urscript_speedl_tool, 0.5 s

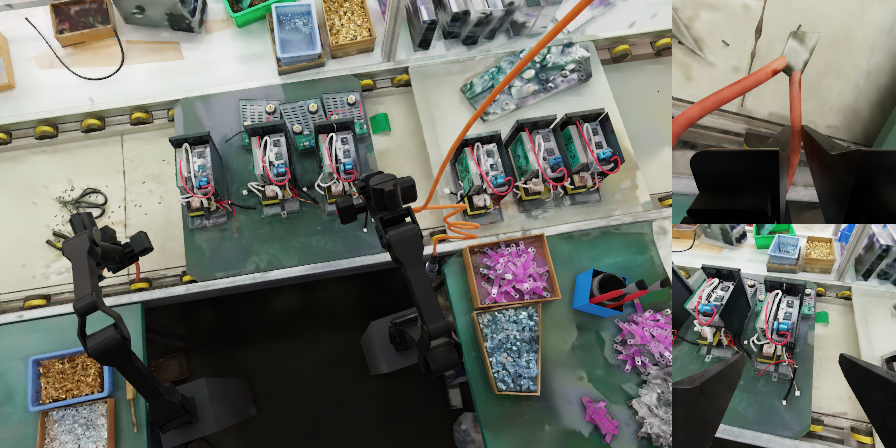R 76 1115 443, -23 66 72, 95 -2 32, 86. L -566 1360 322, 15 98 12, 86 -19 47, 8. Camera 1468, 0 95 30, 100 0 0

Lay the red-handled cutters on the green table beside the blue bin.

speedl(in_tool([0.000, 0.000, 0.000, 0.00, 0.00, 0.00]), a=5) # right
rq_move(0) # right
speedl(in_tool([-0.045, -0.064, -0.032, 0.14, 0.29, -0.99]), a=5) # left
rq_move(255) # left
